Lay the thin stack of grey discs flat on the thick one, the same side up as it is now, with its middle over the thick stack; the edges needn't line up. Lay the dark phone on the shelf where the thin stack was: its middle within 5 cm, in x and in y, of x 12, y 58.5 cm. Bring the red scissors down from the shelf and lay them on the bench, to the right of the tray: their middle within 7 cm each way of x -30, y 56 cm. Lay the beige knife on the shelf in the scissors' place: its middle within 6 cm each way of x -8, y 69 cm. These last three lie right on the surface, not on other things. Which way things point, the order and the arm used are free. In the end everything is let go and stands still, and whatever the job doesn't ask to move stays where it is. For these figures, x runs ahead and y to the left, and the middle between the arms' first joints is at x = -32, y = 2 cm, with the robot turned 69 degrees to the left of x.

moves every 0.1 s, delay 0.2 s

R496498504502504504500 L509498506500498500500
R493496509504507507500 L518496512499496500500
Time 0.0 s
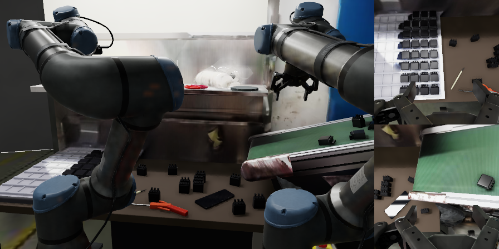C513 R591543503507588547599500486088 L414543523507588546599499486088

R486493517508514514490 L535493524498492500500
R483492523511518518490 L545490532498490500500
R479490527513522521483 L555488539498488499500
R479490528513522521492 L557488540498488499500
R478489528513522522486 L558488540498487499500
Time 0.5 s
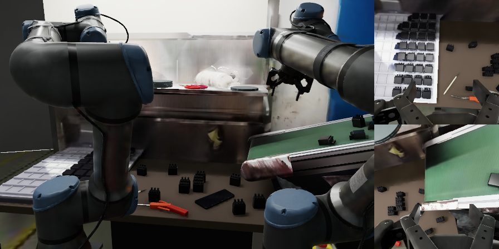C513 R587540508502584554595516472079 L424541529503589545600499495088

R478489527513522522492 L559488540498487500500
R478489527513522522486 L558487540498487500500
R479489527513522522492 L559488540497487500500
R479489528514522522486 L558489540497487499500
R479489528513522522492 L558488540497487499500
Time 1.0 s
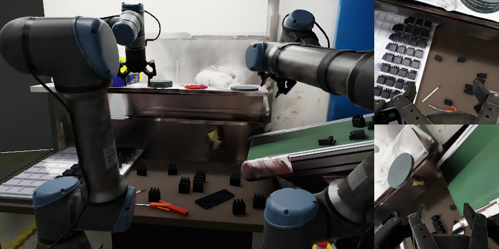C513 R577535521497569573565557449061 L453535549494591542598498517088

R479489528513522522486 L558488540497487499500
R479489527513522522492 L559488540497487500500
R480490526513522521486 L558489540498487500500
R480490525513521521492 L559489540498487500500
R485492520510516516490 L557489538498488500500
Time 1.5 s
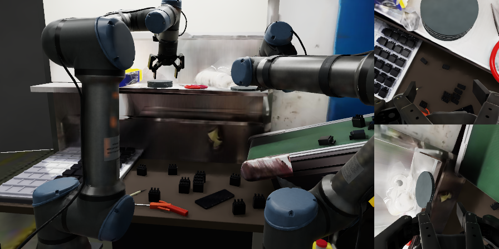C513 R568530534504551586521583449043 L479530567487593535593499537088

R488494515507512512500 L555490537497489500500
R494497508503506506500 L542492528498491500500
R497498504501503503500 L530495521499493499500
L514499509499497500500
L507500505
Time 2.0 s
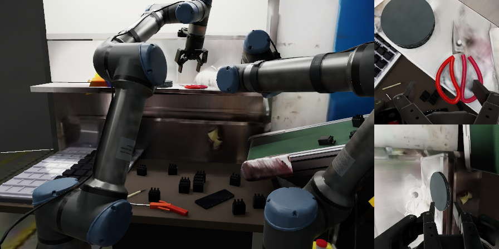C513 R562527541513542590494591458032 L503525582481594530585500553088

hold
hold
hold
hold
R500504504505500499500 L498507507
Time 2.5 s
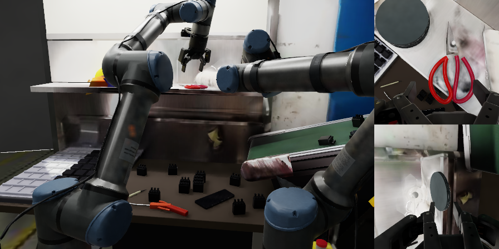C513 R562527541513542590494591458032 L505525584481594529584500554088

R500508508509500499500 L496513515500499499500
R499517516517499497500 L492525529499499499500
R498522521521500497500 L490533538498499498500
R499527524525500496500 L491534535
R499527524525500496500 L494528527498499499500
R501519525518500497500 L498521512
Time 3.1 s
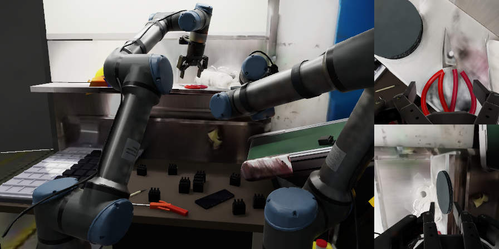C513 R562532547514521597496598480032 L503534594482595527583500555088

R502513527511500498500 L499517505
R503504523504500499500 L500509499500500499479
R502502517 L500501500501500499479
R501500508500500500468 L500498500501500499481
R500500504500500500468 L499498500500500500488
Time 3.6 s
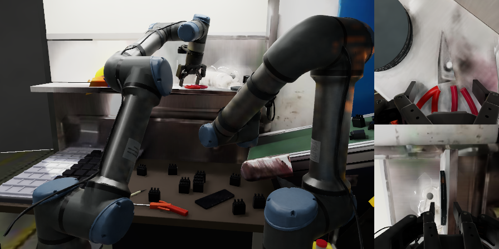C513 R562539558515499599500600501032 L502542599482595525583500556083

R500501500500500500469 L498491497500500500485
R500500500500500500483 L498483495500500500485
R500500500500500500491 L497475488500500500460
R500500500499500500491 L497469482500500500460
R499489498500500500491 L497473481500500500460
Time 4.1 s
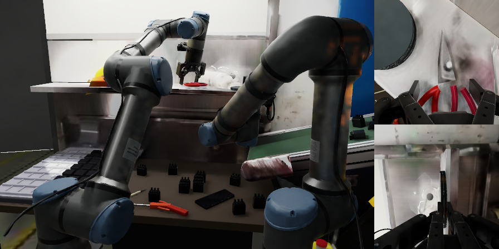C513 R563539560515499599500600501010 L501538598483595526583500555079

R497477495 L498476485
R495469492 L498488492
R493471491 L499493497
R495482494 L500499499
R497492498
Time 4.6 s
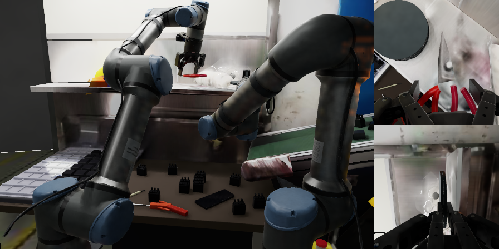C513 R562533558515499599500600501010 L500529592483595526583500555079

hold
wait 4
L498502488
L497505477
L494510454500501500490
L492512441500502500490
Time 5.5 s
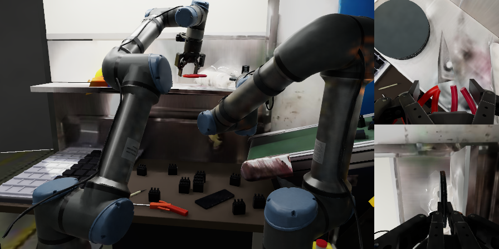C513 R561528557515499599500600501010 L500529590483595526583500555079

L489516429500503500490
L489516429500503500490
L485530438500503500490
L481542448500503500490
L475558477500504500490
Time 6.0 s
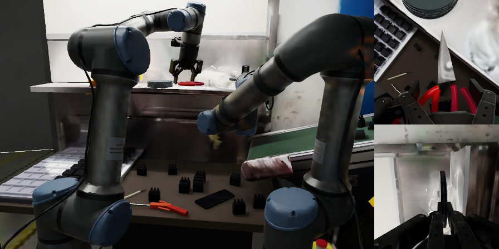C513 R561528557515499599500600501010 L496536562484595526585500553079

L473563499500504500490
R489498501500498500491 L473568517500503500490
R478497502500496500491 L474568518500502500490
R456494505499492500491 L476570516500502500490
R443493507499489500491 L476572514500503500490
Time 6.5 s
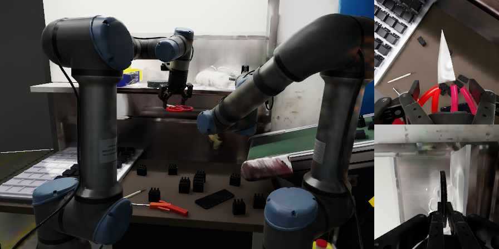C513 R559528557513499599500600501010 L485562556485595527588500548079

R431490508500487500491 L479574509500503500490
R429491508500487500491 L479574506500503500490
R428490508500487500491 L480575503499503500490
R428490508500486500491 L479574503
R428491510500486500491 L480574503499502500490
